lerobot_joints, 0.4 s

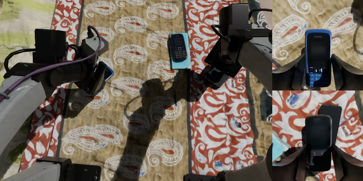R joints 5 100 69 -36 20 35, 375 -236 64, 39 -31 -87, -56 -83 4, 47. L joints -1 77 47 -27 27 29, 301 165 86, 48 -45 -75, -64 -77 6, 51. Camera 57 -2 646, 35 6 -94, 8 -100 -4
{"right_j1.pos": 5.0, "right_j2.pos": 100.3, "right_j3.pos": 69.1, "right_j4.pos": -36.3, "right_j5.pos": 19.7, "right_j6.pos": 34.7, "right_grip.pos": 54, "left_j1.pos": -0.9, "left_j2.pos": 76.8, "left_j3.pos": 46.5, "left_j4.pos": -27.0, "left_j5.pos": 26.6, "left_j6.pos": 29.5, "left_grip.pos": 59}

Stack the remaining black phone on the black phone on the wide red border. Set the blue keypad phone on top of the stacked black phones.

{"right_j1.pos": 2.3, "right_j2.pos": 99.5, "right_j3.pos": 64.7, "right_j4.pos": -30.1, "right_j5.pos": 22.5, "right_j6.pos": 36.6, "right_grip.pos": 2, "left_j1.pos": -10.6, "left_j2.pos": 76.3, "left_j3.pos": 48.7, "left_j4.pos": -21.3, "left_j5.pos": 19.0, "left_j6.pos": 20.1, "left_grip.pos": 12}
